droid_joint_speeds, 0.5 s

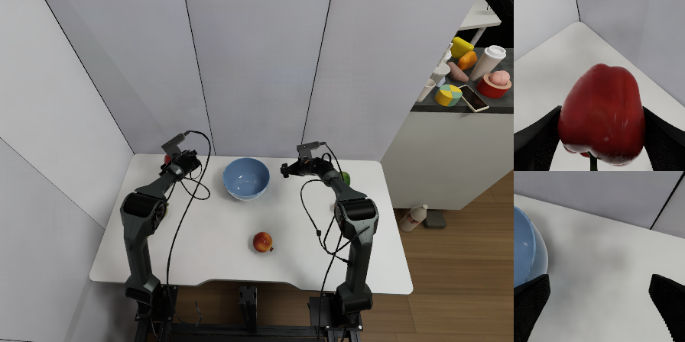R joints 9 119 -84 28 24 -29, 514 -159 132, 53 33 -78, 36 -92 -15, 99. L joints -15 116 -84 51 50 -91, 488 327 166, 46 49 -74, 73 -69 -1, 72. Camera -170 -36 1091, 57 3 -82, 4 -100 0

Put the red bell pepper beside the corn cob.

[0.09, 0.10, -0.08, 0.48, -0.01, -0.50, 0.00, 0.10, 0.30, -0.16, 0.00, 0.05, -0.08, 0.34]
